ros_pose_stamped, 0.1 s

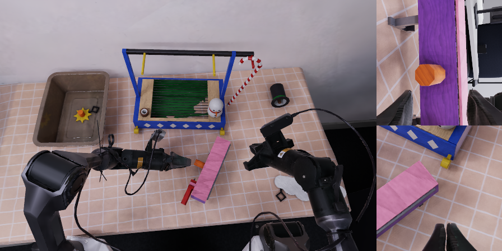R 228 -248 207, 52 22 -82, 40 -92 0, 0. L 238 -51 88, -6 -96 -28, -19 -27 94, 41. Camera 4 -29 856, 43 -5 -90, -8 -100 2
right_pose: {position: {x: 0.2280, y: -0.2477, z: 0.2072}, orientation: {x: -0.935, y: -0.194, z: -0.292, w: 0.058}}
right_gripper: {position: 0.0000}
left_pose: {position: {x: 0.2376, y: -0.0505, z: 0.0878}, orientation: {x: 0.795, y: -0.094, z: 0.035, w: 0.598}}
left_gripper: {position: 0.0414}

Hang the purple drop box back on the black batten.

right_pose: {position: {x: 0.2280, y: -0.2477, z: 0.2071}, orientation: {x: -0.935, y: -0.194, z: -0.292, w: 0.059}}
left_pose: {position: {x: 0.2417, y: -0.0534, z: 0.0782}, orientation: {x: 0.797, y: -0.074, z: 0.018, w: 0.599}}
left_gripper: {position: 0.0416}
